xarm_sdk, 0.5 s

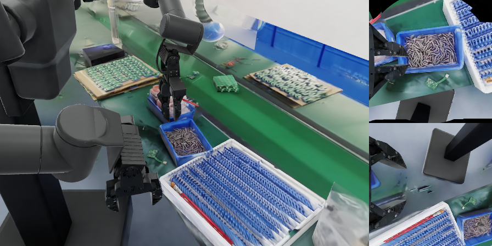R 295 -352 150, -8 30 -95, 96 27 0, 79. L 352 90 102, 1 0 -100, -95 -30 -1, 21. Camera 415 -842 736, -1 82 -58, 100 2 1
right.set_servo_cartesian([295.0, -351.5, 149.7, 179.8, -17.8, 105.5])
right.set_gripper_position(624)
left.set_servo_cartesian([351.7, 89.7, 102.1, -179.6, -0.3, -72.7])
left.set_gripper_position(168)

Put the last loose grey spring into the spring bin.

right.set_servo_cartesian([295.1, -351.8, 149.6, 179.8, -17.8, 105.4])
right.set_gripper_position(627)
left.set_servo_cartesian([247.3, 145.7, 71.5, -180.0, 0.2, -85.8])
left.set_gripper_position(272)
